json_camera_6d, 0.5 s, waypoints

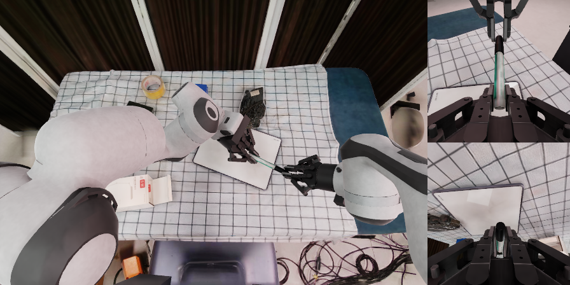R 240 94 739, -61 -1 79, -47 81 -35, 15. L 132 49 780, 68 59 44, -47 81 -35, 14. Camera 857, -1 -40 -92
{"right": {"position": [0.240, 0.094, 0.739], "rotation": [0.635, 0.588, 0.501, -0.473, 0.809, -0.350], "gripper": 0.015}, "left": {"position": [0.132, 0.049, 0.780], "rotation": [0.559, -0.031, -0.829, -0.472, 0.810, -0.348], "gripper": 0.014}}

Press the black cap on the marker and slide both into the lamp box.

{"right": {"position": [0.225, 0.087, 0.743], "rotation": [0.636, 0.587, 0.502, -0.470, 0.810, -0.351], "gripper": 0.000}, "left": {"position": [0.132, 0.049, 0.780], "rotation": [0.558, -0.031, -0.829, -0.473, 0.809, -0.349], "gripper": 0.000}}
